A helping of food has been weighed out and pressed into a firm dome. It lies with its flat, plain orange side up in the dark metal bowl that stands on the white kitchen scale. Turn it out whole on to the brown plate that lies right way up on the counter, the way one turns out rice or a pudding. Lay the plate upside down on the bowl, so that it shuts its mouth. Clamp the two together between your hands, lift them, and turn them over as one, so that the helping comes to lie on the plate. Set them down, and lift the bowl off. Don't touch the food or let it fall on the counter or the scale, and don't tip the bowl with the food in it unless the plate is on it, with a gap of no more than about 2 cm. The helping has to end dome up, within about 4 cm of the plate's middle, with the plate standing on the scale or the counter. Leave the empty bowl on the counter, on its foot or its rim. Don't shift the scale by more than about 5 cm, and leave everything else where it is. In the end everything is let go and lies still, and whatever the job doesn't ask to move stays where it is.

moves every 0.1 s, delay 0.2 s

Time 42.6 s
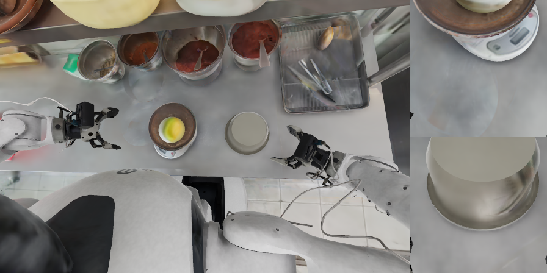C577 R541649270419537546549500587116e580553213 L410633282578562512515500401118e322552219

done
